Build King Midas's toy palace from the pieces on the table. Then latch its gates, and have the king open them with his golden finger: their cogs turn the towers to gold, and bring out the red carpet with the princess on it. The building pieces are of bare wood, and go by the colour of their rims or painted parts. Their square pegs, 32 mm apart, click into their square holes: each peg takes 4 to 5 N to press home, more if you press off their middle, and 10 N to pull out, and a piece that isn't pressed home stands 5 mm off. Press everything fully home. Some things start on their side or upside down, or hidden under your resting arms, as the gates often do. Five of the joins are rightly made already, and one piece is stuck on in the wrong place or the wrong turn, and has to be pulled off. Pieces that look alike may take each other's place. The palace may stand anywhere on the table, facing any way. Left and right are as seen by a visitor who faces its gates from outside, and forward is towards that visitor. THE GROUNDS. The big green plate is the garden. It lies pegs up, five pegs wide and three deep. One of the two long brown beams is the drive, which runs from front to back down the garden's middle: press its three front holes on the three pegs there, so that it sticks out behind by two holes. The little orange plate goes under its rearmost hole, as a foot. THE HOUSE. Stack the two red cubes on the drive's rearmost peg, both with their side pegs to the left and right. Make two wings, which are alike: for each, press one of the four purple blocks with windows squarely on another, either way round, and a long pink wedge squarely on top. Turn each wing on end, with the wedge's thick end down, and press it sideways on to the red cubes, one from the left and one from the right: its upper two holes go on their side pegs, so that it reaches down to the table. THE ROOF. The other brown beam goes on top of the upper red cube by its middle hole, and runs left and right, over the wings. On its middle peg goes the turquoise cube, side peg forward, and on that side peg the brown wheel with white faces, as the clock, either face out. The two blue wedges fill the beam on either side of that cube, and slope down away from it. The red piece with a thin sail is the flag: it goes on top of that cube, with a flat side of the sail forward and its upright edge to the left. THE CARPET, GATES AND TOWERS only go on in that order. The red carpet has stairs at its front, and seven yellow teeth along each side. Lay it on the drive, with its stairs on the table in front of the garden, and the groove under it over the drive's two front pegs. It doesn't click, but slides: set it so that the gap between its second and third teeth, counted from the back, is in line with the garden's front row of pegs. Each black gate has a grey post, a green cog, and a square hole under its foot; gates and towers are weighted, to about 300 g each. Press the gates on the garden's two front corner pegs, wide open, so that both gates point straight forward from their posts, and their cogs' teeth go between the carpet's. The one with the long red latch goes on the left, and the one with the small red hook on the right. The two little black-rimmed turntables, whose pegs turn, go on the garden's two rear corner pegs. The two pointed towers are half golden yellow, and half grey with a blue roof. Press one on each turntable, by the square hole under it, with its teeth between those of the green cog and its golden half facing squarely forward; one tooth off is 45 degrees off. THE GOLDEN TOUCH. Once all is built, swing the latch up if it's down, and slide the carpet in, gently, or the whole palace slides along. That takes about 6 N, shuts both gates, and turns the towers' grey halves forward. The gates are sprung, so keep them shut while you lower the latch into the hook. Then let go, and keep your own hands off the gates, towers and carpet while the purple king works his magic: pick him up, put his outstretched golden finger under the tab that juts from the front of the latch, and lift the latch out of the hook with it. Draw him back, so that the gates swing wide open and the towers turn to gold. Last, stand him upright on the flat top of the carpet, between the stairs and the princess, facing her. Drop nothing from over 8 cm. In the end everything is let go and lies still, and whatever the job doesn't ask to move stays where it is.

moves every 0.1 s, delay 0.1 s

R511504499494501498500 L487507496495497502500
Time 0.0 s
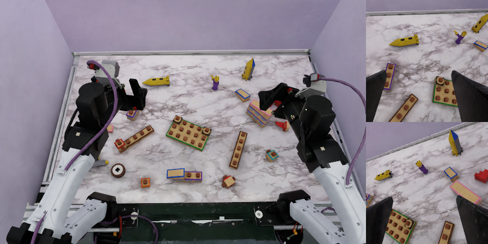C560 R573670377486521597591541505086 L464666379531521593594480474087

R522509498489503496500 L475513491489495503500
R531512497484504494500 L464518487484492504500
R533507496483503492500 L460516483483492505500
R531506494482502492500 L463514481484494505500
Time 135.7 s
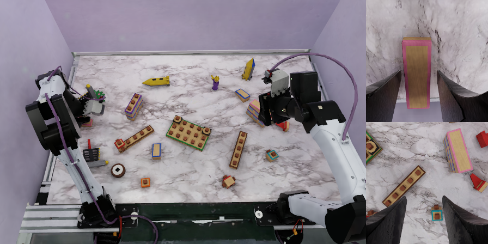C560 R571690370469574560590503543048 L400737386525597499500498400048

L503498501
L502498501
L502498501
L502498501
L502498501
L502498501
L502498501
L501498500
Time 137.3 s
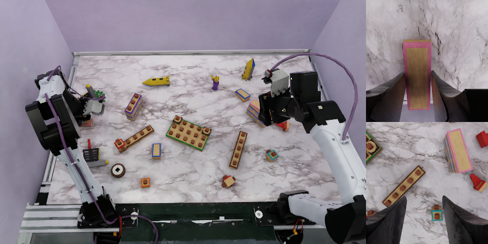C560 R571690370469574560590503543048 L401736387527596499500499400031

L499499501500500500470
hold
hold
L500491500
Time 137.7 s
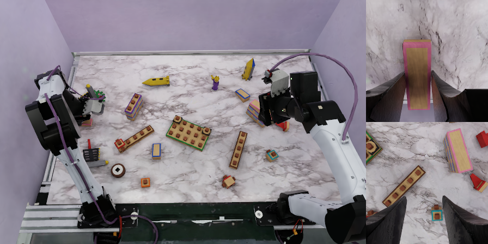C560 R571690370469574560590503543048 L400736387527596499499499400031

L499481501
L504465503500497501490
L509453503499494502490
L522455503497487503490
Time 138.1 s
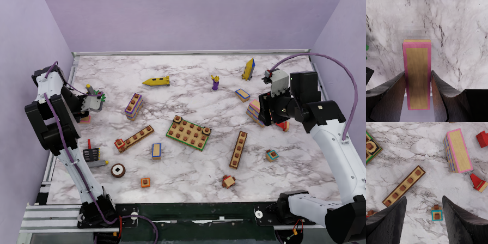C560 R571690370469574560590503543048 L400731388526596500500500400031

L533459504496480505490
L543467505496475506490
L544468507497472507490
L538466509499470509490
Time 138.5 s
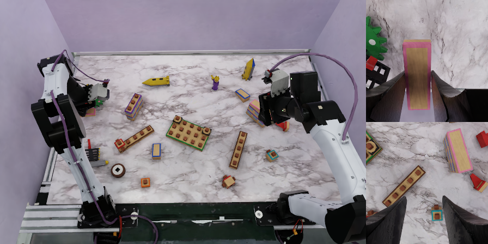C560 R571690370469574560590503543048 L409723391526597499514495401031

L533465511501468510490
L532466511502467509490
L532467510503466508490
L534468510503466507490
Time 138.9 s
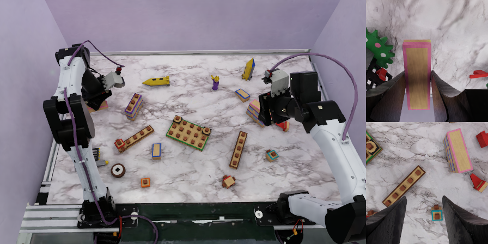C560 R571690370469574560590503543048 L422717395521598502539494408031

L534468511504466506490
L535470512505467505490
L534473513505467504490
L535477513504467503490
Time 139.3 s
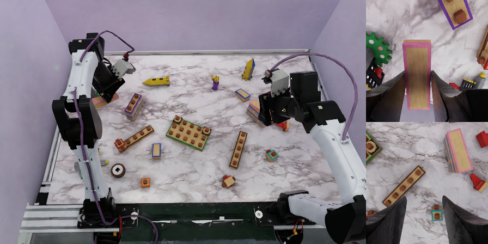C560 R571690370469574560590503543048 L433709399517598510562497422031

L535480514504466502490
L535486514503466501490
L535489514503467500490
L529501513503471500490
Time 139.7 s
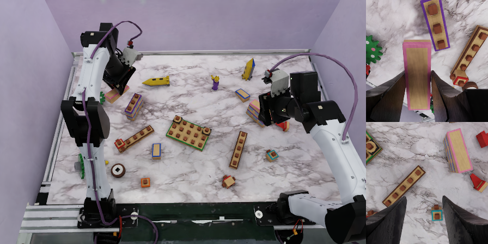C560 R571690370469574560590503543048 L445702402514598517581498442031

L523510513504476500490
L516517512504481501490
L509518512505486502490
L504512514507491503490
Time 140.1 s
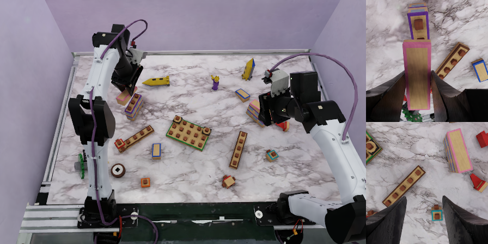C560 R571690370469574560590503543048 L452707402513598515591495459031

L502507514509494503490
L502502513510496503490
L502498512510497503490
L501493512510498503490
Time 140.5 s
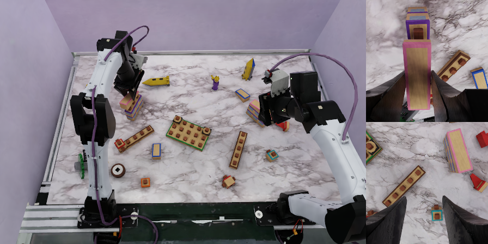C560 R571690370469574560590503543048 L453714402512598513593494463031

L501490512511498503490
L501492510511498503490
L501492508510498503490
L501489509510498503490
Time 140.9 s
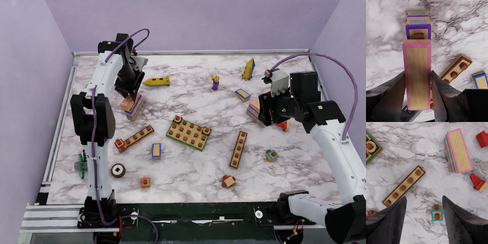C560 R571690370469574560590503543048 L453716403512598514593494464031

L501486511511498503490
L501486510510498503490
L501485509509498503490
L501485509509498503490
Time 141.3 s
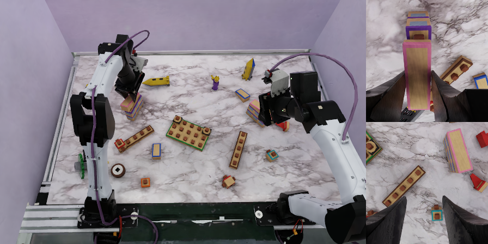C560 R571690370469574560590503543048 L453717403512598515593494464031

L501485509509498503490
L501485509509498503490
L501485509509498503490
L501485509509498503490
L501486508508499502490
L501490506506499502490
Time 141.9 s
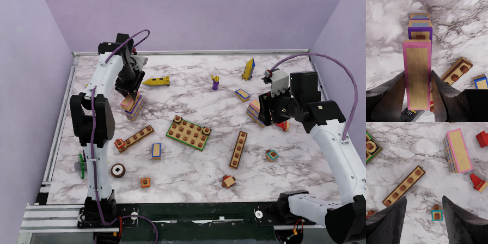C560 R571690370469574560590503543048 L453715404510598519593497464031

L500496504503499501490
L499502502
L499504501
L499504501
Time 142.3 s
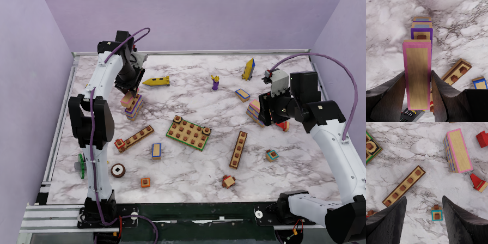C560 R571690370469574560590503543048 L453712405509597523594499465031

L499503501
L499503500
L499504500
L500504500
L500503501
L500502501
L500502501
L500502501
L500502501
L500502501
L501504500
L503507499
L504507499
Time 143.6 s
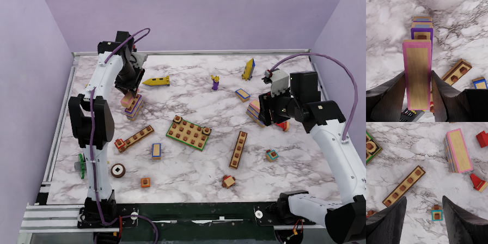C560 R571690370469574560590503543048 L453713405509597523594499465031

L504507499502500500490
L502505501504500499490
L500503502504500499490
L500499504504500500490
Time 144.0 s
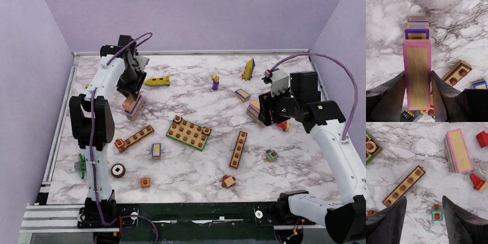C560 R571690370469574560590503543048 L454716403509597522594499465031

L500497506503500500490
L500498503
L500498502
L500498501
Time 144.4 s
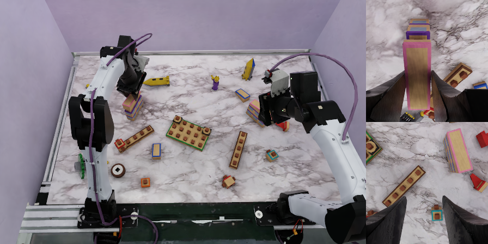C560 R571690370469574560590503543048 L454716404509597524594500465031

L500498501
L500499501
L500498502
L500498501
hold
L500498501
L500498501
L500498501
L500498501
L500498501
L500499501
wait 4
L500502501
L500504500499500500490
L500506500
L500507499
L500509499497500500490
L500511499497500500490
L499513498496500501490
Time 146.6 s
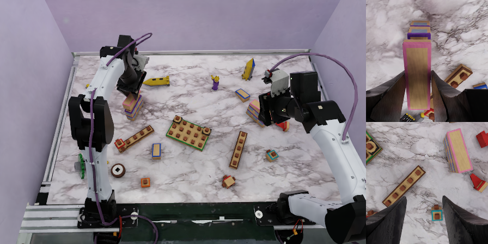C560 R571690370469574560590503543048 L454716405509596525594500465031

L499515498495500501490
L500515498495500501490
L500515498495500500490
L500515498495500500490
L500515498495500500490
L500515498495500500490
L500515498495500500490
L500515498495500500490
L500512498496500500490
L500506499
hold
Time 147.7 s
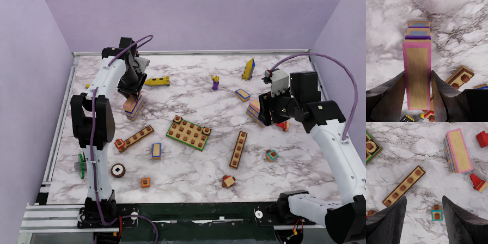C560 R571690370469574560590503543048 L454719405508597522594500465031

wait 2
L500504499500500500490
L500506500501499499490
L499515495498499500490
L499523489494499500490
L499531485491500501490
L498539480487500501490
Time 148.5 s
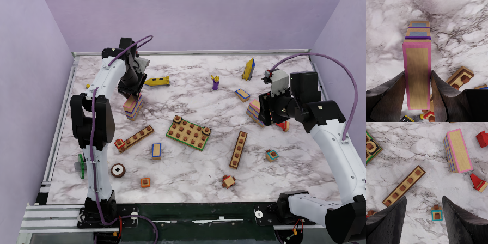C560 R571690370469574560590503543048 L454719405508597522594500465031

L497546476485500501490
L497552471482500502490
L498549472482500502490
L498547474483500502490
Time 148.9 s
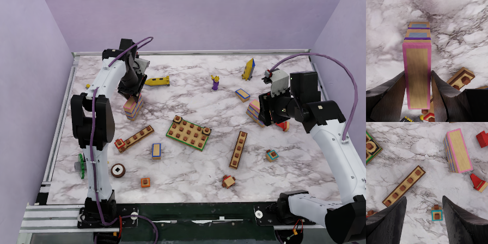C560 R571690370469574560590503543048 L454720405508597522594500465031

L497547474483500502490
L497547474483500502490
L498536480487500501490
L499524487492500500490
L500513493496500500490
L501504497500500499490
L502498499
L501493500501500499490
L502493500
L501493500
L501496500
L501499500
L502498500
L502498500
L501498500
hold
hold
L502498500
L502498500
L502499500
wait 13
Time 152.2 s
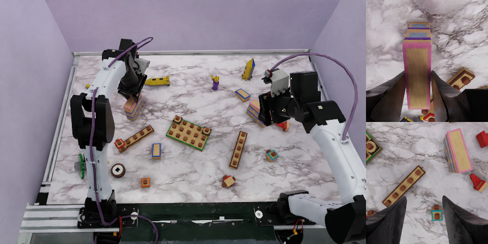C560 R571690370469574560590503543048 L454720404508597523594500465031

L501499500500500499519
L501499500500500499519
L501499500500500499518
L499498500
L498497500
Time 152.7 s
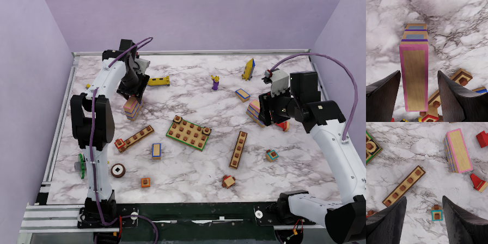C560 R571690370469574560590503543048 L455721405510597523594498466049

L497497499
L497497499
L498490501
L498482502
L498472503
L497466503
L497464490497503504500
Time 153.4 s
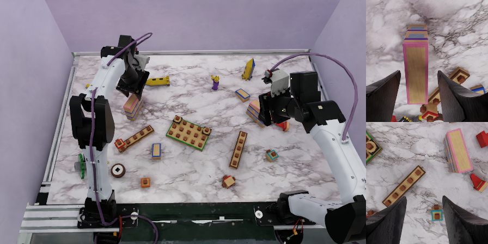C560 R571690370469574560590503543048 L455715407511596526594498466049

L497465476493507505500
L496477459488512508516
L495483449488517510516
L495488455490517509512
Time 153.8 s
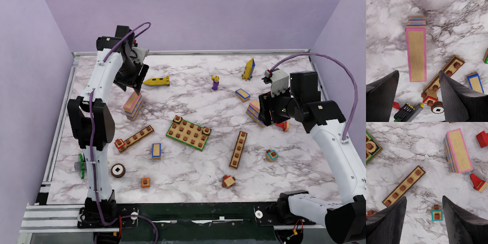C560 R571690370469574560590503543048 L456706403511597524593499462059

L492489452492519509500
L489490454494520510500
L489494460494517509500
L489497460494518509500
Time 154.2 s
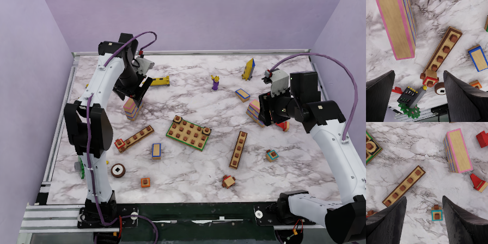C560 R571690370469574560590503543048 L456705390510599513586498449065

L488501461495520509500
L487504463495518509500
L487506465496519509500
L487508469497519508500
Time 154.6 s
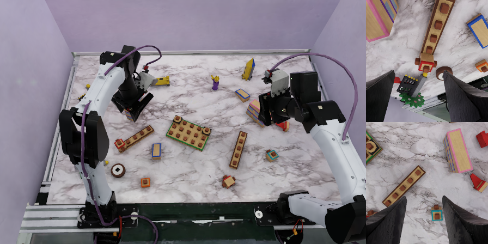C560 R571690370469574560590503543048 L455707377507600504577497437065

L487511470497518508500
L487514475497516507500
L489514484499513506500
L490515489500511506500
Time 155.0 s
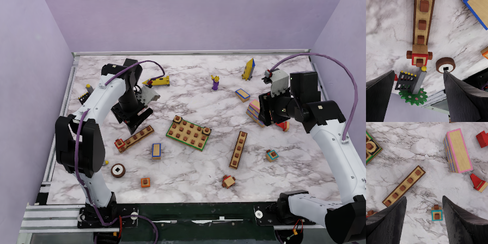C560 R571690370469574560590503543048 L453713367505600499568496427065

L491509494501509506500
L492507498502507505500
L492505501502506505500
L492506501502505505500
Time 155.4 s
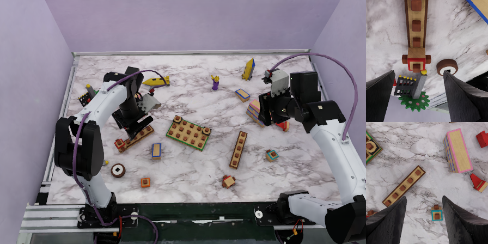C560 R571690370469574560590503543048 L453718365504600498565496424065

L492505500501504505500
L492503500500504505500
L492502499500504504500
L492503499500504504500
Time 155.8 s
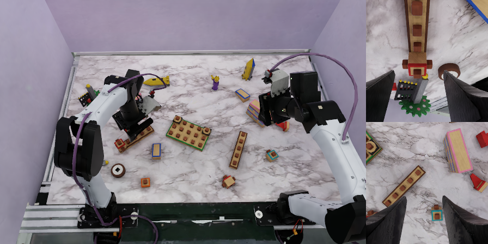C560 R571690370469574560590503543048 L453720365504600499564497423065

L492506498500504505500
L493503498500503505500
L493500499500503505500
L493497499500503505500
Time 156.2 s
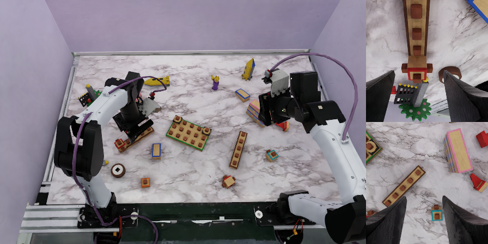C560 R571690370469574560590503543048 L453723365504600499564497423065

L492497499500503505500
L492497498499503505500
L492497497499503505500
L492496497499503505500
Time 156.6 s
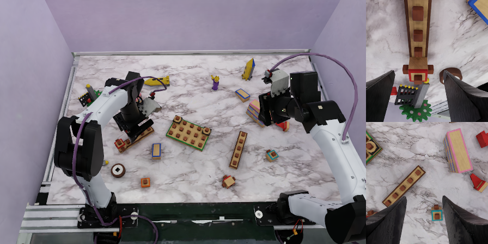C560 R571690370469574560590503543048 L453723365504600500564498423065

L492496497499503505500
L492496497499503505500
L492496497499503505500
L492496497499503505500
L493496498499503504500
L495497498499502503500
L497497498
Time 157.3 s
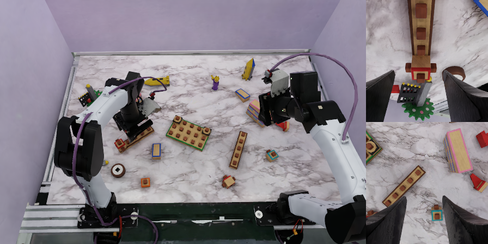C560 R571690370469574560590503543048 L452723365501600500563500422065

L498497498
L499497498
L499497498
L499497498
L499497498
L499497498
L499498499
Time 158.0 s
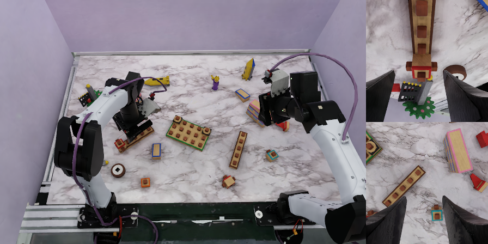C560 R571690370469574560590503543048 L451723365500600500562500422065

L500498500
L500498501
L501498502
L501498502
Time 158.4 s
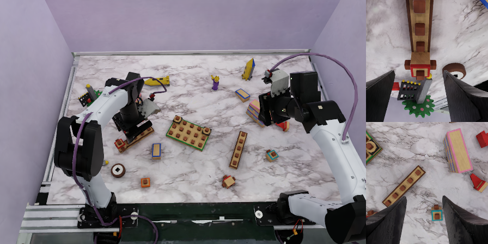C560 R571690370469574560590503543048 L451722364500600499562499421065

L501498502
L501504502
L500511501501501500500
L500517501
L500522500
L501522501
L501521503
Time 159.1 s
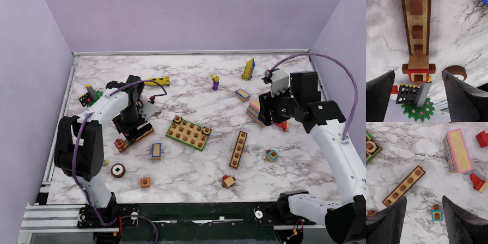C560 R571690370469574560590503543048 L450726363499600498561499421065

L502521504
L501522504
L501522504
L501522503
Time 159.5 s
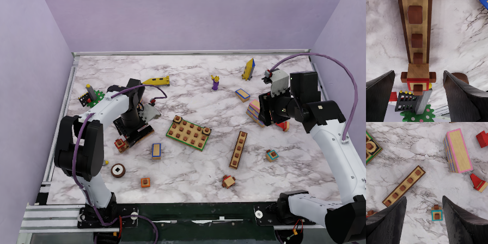C560 R571690370469574560590503543048 L451729363500600500561500421065

L501521502
L500521501
L500521501
L500521501
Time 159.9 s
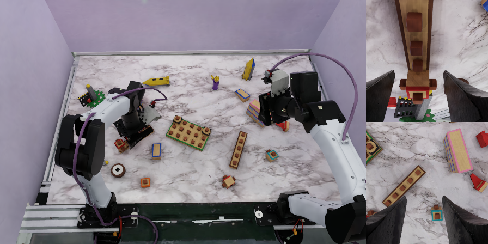C560 R571690370469574560590503543048 L451732363500600500561500421065

L500519501
L500516501
L500513500
L500511499
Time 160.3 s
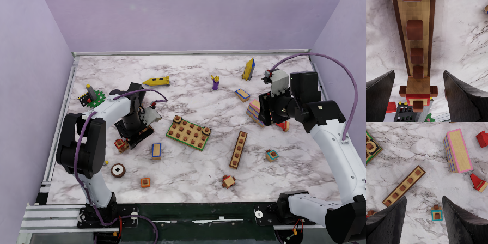C560 R571690370469574560590503543048 L451735364500600501561501421065

L499511498
L499511498
L499511498
L499511498
L499511498
L500510498
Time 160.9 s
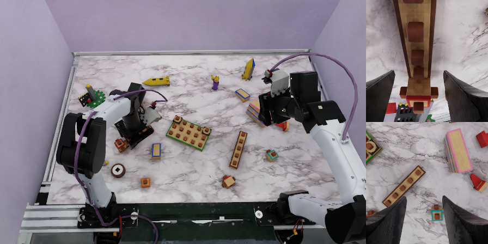C560 R571690370469574560590503543048 L451735364500600500561501421065

L500507499
L500503501
L500503501
L500503500
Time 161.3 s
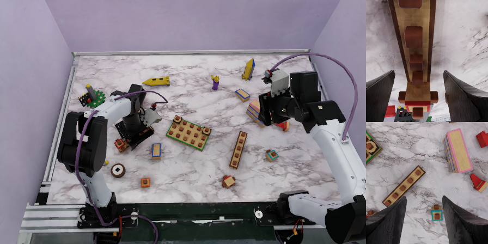C560 R571690370469574560590503543048 L451737364500600500561500421065

L500503500
L500503500
L500503500
L500503500
L500503500
L500503500
L500502500
hold
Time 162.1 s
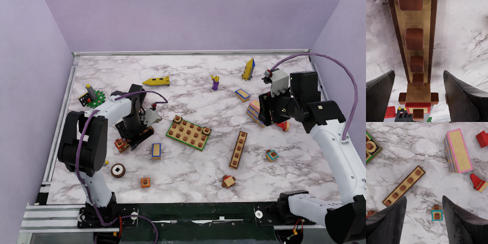C560 R571690370469574560590503543048 L451737364500600499561500421065

hold
hold
hold
hold
L500500500500500500460
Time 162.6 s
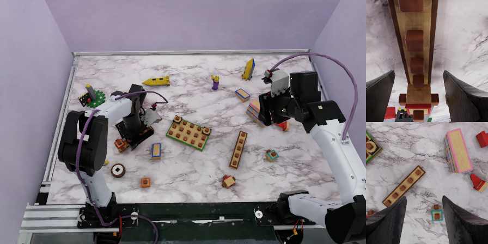C560 R571690370469574560590503543048 L451737364500600500561500421065

L500500500500500500460
L500500500500500500460
L500500500500500500469
L500500500500500500470
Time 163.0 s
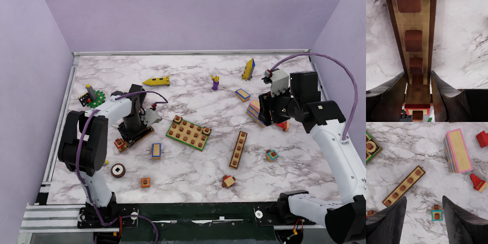C560 R571690370469574560590503543048 L451737364500600500561500421031

L500500500500500500470
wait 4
L500493500
L500485501
L506470497500503500490
L513455494500505500490
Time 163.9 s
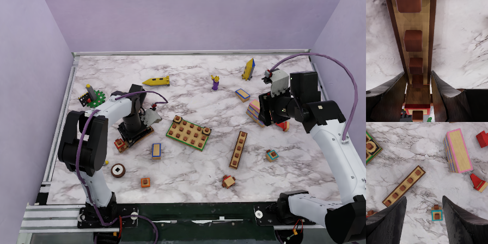C560 R571690370469574560590503543048 L451737364499600499561499421031

L523452487501508500490
L529453478502510499490
L529460471501510499490
L527467466500509500490
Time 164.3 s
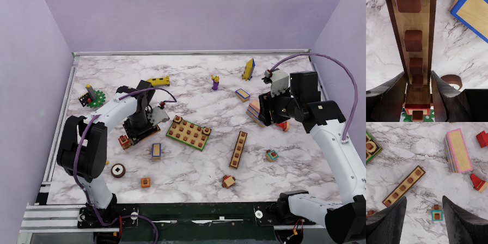C560 R571690370469574560590503543048 L458727361499600500552500414031

L526472465500509500490
L526475465500509499490
L523477462500510499490
L520480458500510500490
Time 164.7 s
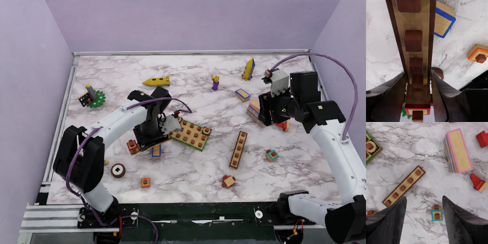C560 R571690370469574560590503543048 L468721352500600500539500408031

L518483456499510500490
L515487453499510500490
L512491453499510500490
L508493454499510500490
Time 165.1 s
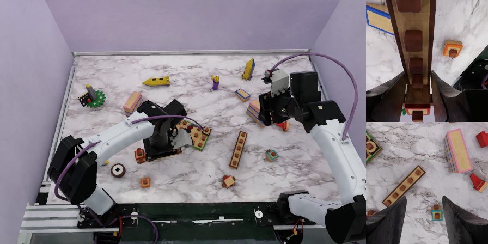C560 R571690370469574560590503543048 L476717339500600501523501403031

L505500461499508500490
L502506470499505500490
L500511477500503499490
L502507486
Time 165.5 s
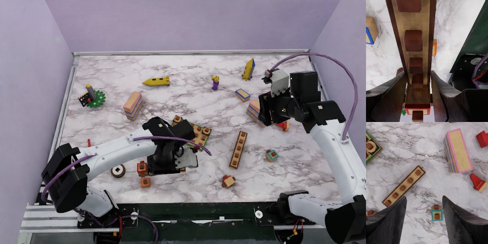C560 R571690370469574560590503543048 L478718327498600499511499401031

L503506494502498497490
L504505499502498496490
L503507500501497497490
L502508499501498497490
